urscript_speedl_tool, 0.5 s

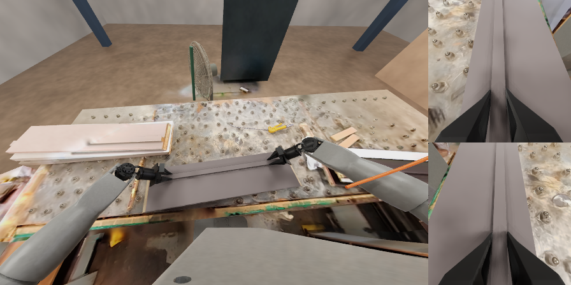R 329 657 287, -69 71 -10, -15 0 99, 27. L -245 659 200, 70 70 11, 15 0 -99, 27. Base. Camera 724, 0 84 54, 100 0 0

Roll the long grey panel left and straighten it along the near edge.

speedl(in_tool([0.023, -0.024, 0.016, -0.05, 0.00, 0.05]), a=5) # right
rq_move(208) # right
speedl(in_tool([-0.018, -0.019, -0.024, -0.05, 0.00, 0.05]), a=5) # left
rq_move(255) # left
set_base([0.000, 0.000, 0.000])
